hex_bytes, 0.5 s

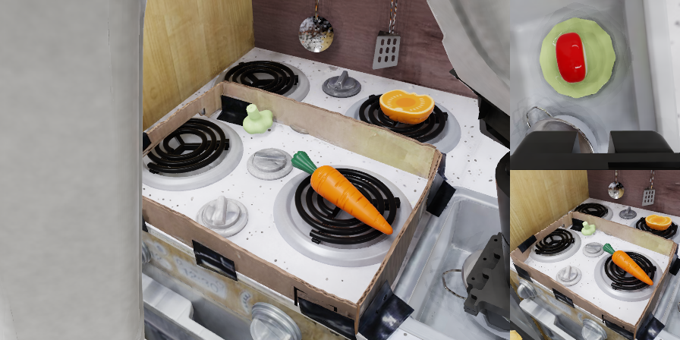R 186 371 216, 32 95 -3, -65 20 -73, 3. Camera 340, -4 65 76, 100 7 0

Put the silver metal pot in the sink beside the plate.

8137FD7FB80F8087F6FFF
